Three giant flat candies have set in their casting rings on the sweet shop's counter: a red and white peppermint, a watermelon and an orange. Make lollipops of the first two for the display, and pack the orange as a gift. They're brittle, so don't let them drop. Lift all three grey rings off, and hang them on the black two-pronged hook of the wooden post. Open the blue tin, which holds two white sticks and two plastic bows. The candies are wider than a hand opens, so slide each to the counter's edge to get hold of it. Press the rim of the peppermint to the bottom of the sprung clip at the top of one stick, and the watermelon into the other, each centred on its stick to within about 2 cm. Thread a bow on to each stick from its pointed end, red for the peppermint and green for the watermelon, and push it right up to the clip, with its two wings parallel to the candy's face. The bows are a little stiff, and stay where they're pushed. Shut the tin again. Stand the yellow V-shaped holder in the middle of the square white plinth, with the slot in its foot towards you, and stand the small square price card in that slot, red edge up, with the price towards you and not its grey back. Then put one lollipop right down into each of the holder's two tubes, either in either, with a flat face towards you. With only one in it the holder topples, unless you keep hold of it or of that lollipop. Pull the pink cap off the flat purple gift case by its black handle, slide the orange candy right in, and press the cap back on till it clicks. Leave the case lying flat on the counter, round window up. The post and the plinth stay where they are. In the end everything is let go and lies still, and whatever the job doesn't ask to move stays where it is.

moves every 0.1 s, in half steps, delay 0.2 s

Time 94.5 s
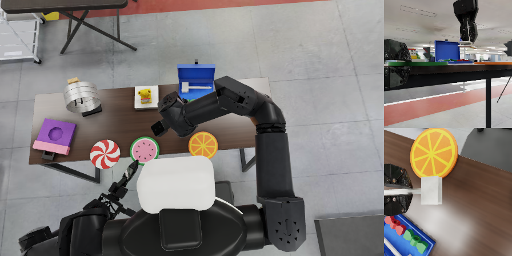C573 R496797343523596513449500586010e536678317 L434813306551500586500600500007e378734219

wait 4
L500478500500506500494
L502454501500510500494
L504444506500522500494
L513448506501534498494
L512450519502536501494
L517454523501536503494
L524462527501536503494
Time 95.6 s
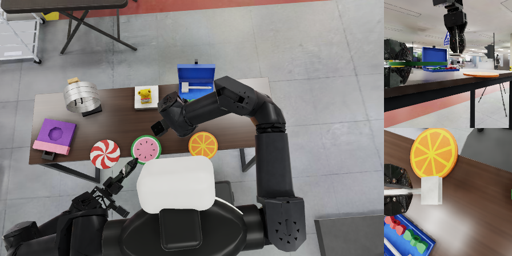C573 R496797343523596513449500586010e536678317 L436803306564500577501600499007e372727221

L526468534502534501494
L533480539502534501494
L537488540502534501494
L521494531502520501494
L518498527502518501494
